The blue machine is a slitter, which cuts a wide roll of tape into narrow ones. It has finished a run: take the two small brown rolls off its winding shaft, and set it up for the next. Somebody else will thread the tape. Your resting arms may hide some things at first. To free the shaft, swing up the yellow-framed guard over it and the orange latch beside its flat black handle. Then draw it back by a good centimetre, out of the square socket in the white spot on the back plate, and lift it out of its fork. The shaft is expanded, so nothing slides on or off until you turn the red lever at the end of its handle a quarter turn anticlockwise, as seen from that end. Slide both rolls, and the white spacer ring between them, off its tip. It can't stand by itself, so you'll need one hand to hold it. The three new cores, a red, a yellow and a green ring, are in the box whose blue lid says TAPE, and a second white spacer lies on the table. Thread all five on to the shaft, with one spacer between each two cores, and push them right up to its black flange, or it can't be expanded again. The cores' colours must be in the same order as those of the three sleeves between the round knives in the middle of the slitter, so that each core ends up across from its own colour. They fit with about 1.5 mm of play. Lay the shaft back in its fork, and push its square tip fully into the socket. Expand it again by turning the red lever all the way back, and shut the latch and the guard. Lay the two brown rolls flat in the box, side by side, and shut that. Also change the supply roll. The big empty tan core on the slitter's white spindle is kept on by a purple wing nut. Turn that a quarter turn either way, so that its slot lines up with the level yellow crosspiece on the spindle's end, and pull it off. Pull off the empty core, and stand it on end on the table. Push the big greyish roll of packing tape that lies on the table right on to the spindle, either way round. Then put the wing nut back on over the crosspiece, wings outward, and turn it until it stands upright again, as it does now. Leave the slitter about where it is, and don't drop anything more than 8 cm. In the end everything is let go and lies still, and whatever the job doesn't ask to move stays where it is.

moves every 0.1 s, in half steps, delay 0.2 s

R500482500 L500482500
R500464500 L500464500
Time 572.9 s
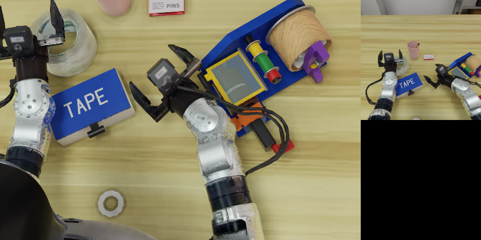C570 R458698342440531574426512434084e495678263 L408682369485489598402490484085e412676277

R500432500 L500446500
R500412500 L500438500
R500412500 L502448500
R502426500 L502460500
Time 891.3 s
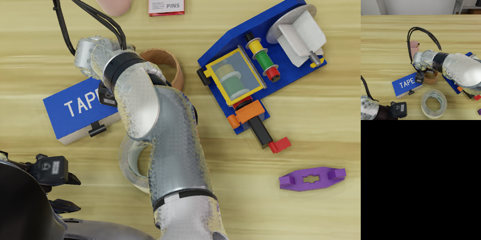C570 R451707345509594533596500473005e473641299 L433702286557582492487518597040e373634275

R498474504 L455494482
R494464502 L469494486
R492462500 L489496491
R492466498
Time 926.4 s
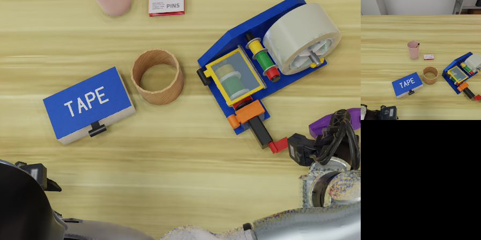C570 R537705317525562574512574434034e528633270 L426701284556582494485518597040e371629269

R501480550547492514490
R500480546547492514490
R502478546547494514490
R506482532532496508490
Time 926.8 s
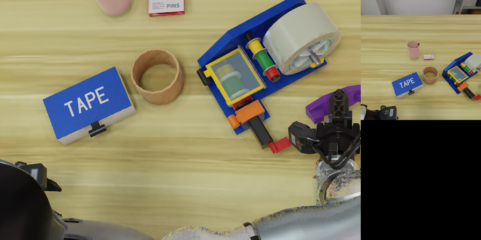C570 R535704326514542589508590456034e527639271 L426701284556582494485518597040e371629269

R505482526530498506490
R503486522530498504490
R499492520530498504490
R505486518528502503490
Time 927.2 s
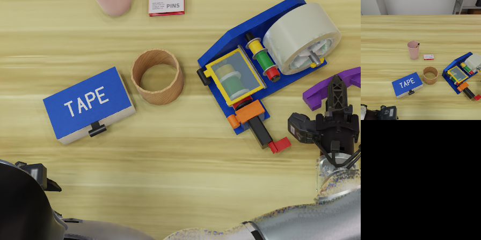C570 R533702332508524597503597475034e525647272 L426701284556582494485518597040e371629269

R505488514524502501490
R503490512522502501490
R503492510522502501490
R504490508520504499490
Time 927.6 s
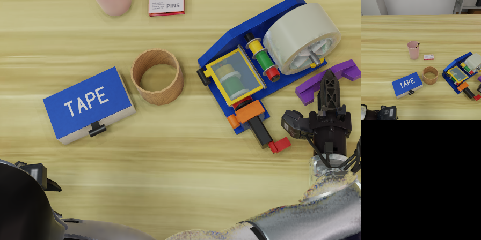C570 R531702335506510599500599490034e522654273 L426701284556582494485518597040e371629269

R510490503514504497490
R514490501508504498490
R512494499
R510496497
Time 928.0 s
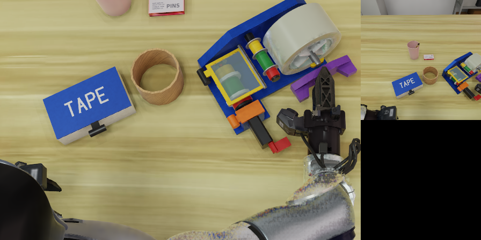C570 R529701337506501600499600499034e519659274 L426701284556582494485518597040e371629269

R510498495
R510496495
R510496497
R506498500
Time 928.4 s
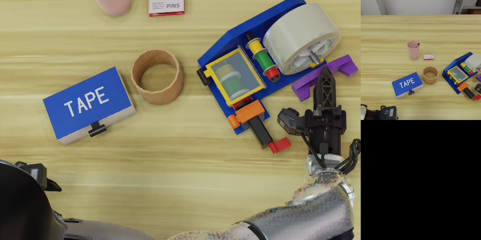C570 R530701337506500600499600500034e518659273 L426701284556582494485518597040e371629269

hold
hold
hold
hold
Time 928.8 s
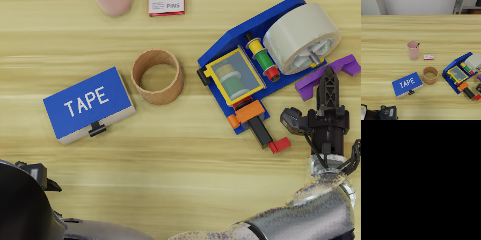C570 R531701337507499600500600501034e519659273 L426701284556582494485518597040e371629269

R496500502500498500490
R494500504500496500490
R494500504
R494500506498494500490
R492500506
R492500508
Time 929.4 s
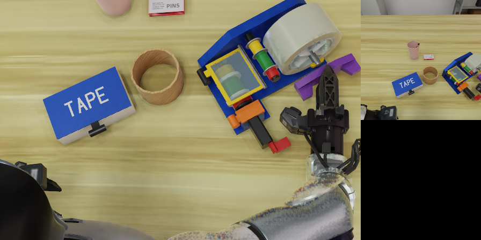C570 R531701337506499600499600501034e518659273 L426701284556582494485518597040e371629269

R491500511
R491500512
R493498514
R493496516
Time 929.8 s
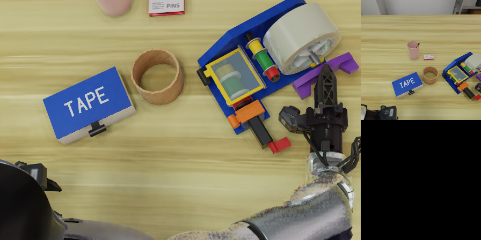C570 R530701338505500600499600500034e518659274 L426701284556582494485518597040e371629269

R495496512
R496496508
R494494508
R494494508
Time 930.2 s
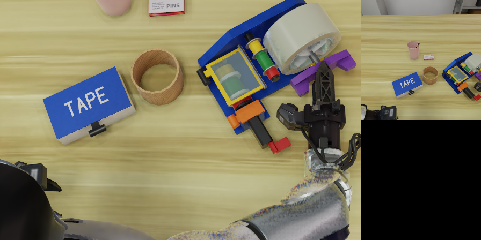C570 R529701339505501600499600499034e517660274 L426701284556582494485518597040e371629269

R494496508
R494496506
R494496506
R494496504
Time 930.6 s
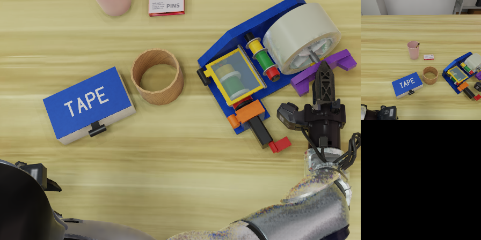C570 R529701339505501600500600499034e517660274 L426701284556582494485518597040e371629269

R496496504
R496498502
R500504496
R500504496
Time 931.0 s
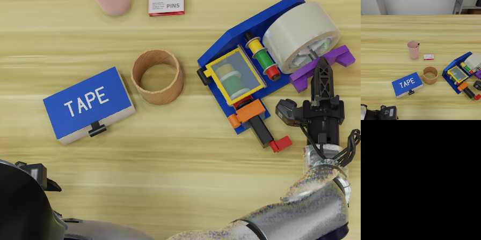C570 R529700341505500600499600500034e517659275 L426701284556582494485518597040e371629269

R500502496
R500502496
R500504496
hold
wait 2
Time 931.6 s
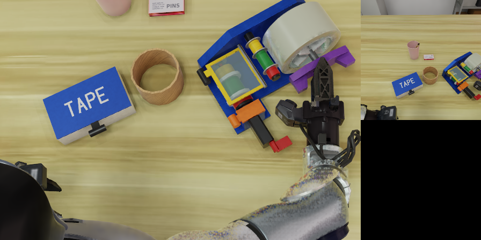C570 R529700340505500600499600500034e517659275 L426701284556582494485518597040e371629269

hold
R502502500
hold
R502502502
hold
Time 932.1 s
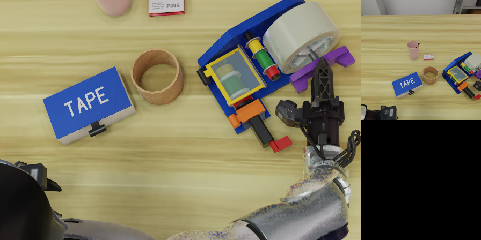C570 R529700340504499600499600501034e517660275 L426701284556582494485518597040e371629269

R500502504
hold
R498500506
R496500506
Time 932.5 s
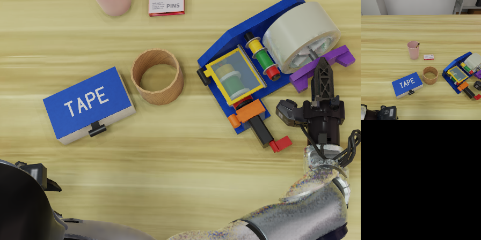C570 R529700341504499600500600501034e517660275 L426701284556582494485518597040e371629269

R495502510
R493500512
R495500510
R496500506
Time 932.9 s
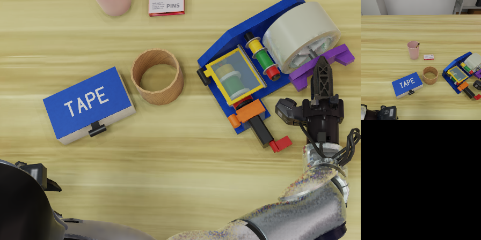C570 R528700341504500600500600500034e516660275 L426701284556582494485518597040e371629269

R498500504
R498500504
R498500504
hold
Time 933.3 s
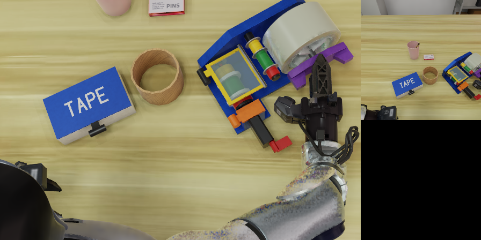C570 R528700342504500600500600500034e516660276 L426701284556582494485518597040e371629269

hold
hold
R498502504
R496502508
R494500508
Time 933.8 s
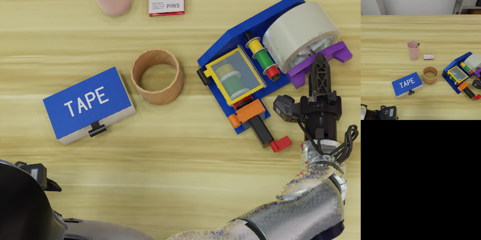C570 R528700342504500600500600500034e516660276 L426701284556582494485518597040e371629269

R494500508
R496500506
hold
hold
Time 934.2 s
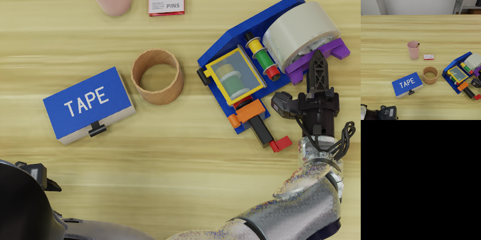C570 R527700344504500600500600500034e515661276 L426701284556582494485518597040e371629269

hold
hold
R500500500495500510490
R500502500489500523490
R498502500484502533490
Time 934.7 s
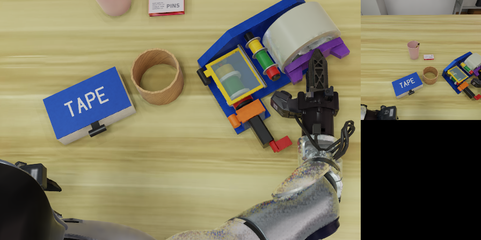C570 R527701344504500600499600500034e515660277 L426701284556582494485518597040e371629269

R500502500482502537490
R498502500480502539490
R498502500480500541490
R498502500480500541490
